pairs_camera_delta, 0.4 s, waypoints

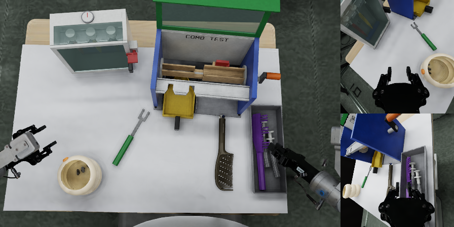R 283 92 929, -52 -49 71, 78 8 62, 21. L -315 61 875, 48 -38 79, 53 84 8, 39. Camera 1036, 0 -22 -98

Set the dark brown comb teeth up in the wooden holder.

R: position x=-9 y=-1 z=-7 rotation rx=+18.4 ry=-8.5 rz=-17.3 grip=+1 | L: position x=+153 y=-7 z=+23 rotation rx=+18.5 ry=-2.1 rz=+18.6 grip=+1
